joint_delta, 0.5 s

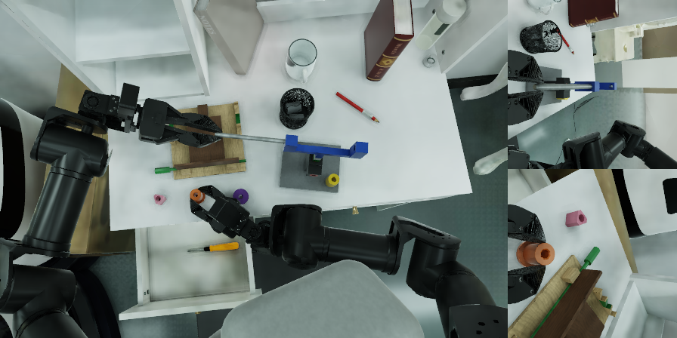R joints -27 -21 77 -103 -41 27 -28, 343 178 31, 54 63 -55, 76 -65 0, 30. L joints -39 43 -38 -80 32 3 -83, 446 98 229, -20 -92 -34, -98 21 0, 10. Camera 201 41 1003, 20 -2 -98, -10 -99 0

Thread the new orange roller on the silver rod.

R508473435387395568428470 L500500500500500500500490
